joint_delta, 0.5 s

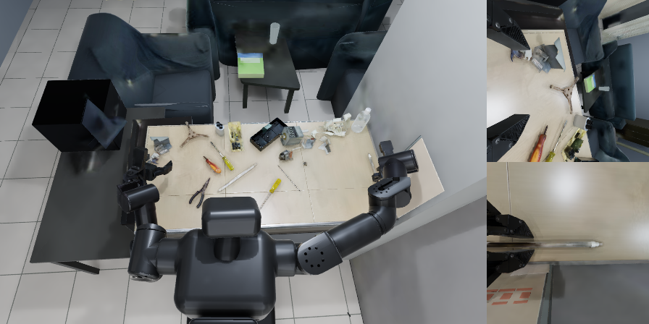R joints -102 -64 133 -48 -75 43 30, 449 -703 32, 22 -16 -96, 8 -98 19, 20. L joints -2 11 17 -134 -29 72 -61, 484 333 114, 78 -23 -59, -28 -96 0, 103. Camera -140 -28 1260, 47 -1 -88, 2 -100 2

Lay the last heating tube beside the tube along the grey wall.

R363432483306451647346508
